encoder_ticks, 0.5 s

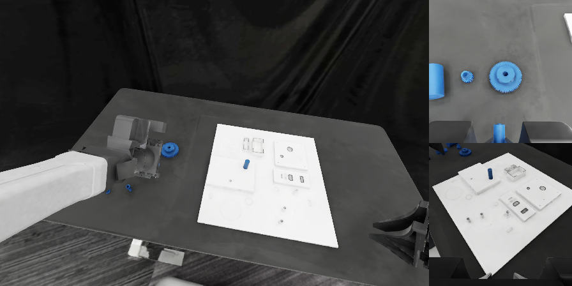R joints -38 94 67 -65 -54 -91, 287 -334 116, 48 64 -59, 79 -61 -2, 30. L joints -3 94 52 -10 -3 -2, 377 239 46, 62 3 -78, 1 -100 -3, 12. Camera 128 34 548, 61 6 -79, 17 -98 5
1613,3117,2810,1310,1437,1017,30,2014,3117,2639,1938,2009,2030,12

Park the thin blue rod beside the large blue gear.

1613,3117,2810,1310,1437,1017,30,2025,3170,2579,2087,2044,2046,0
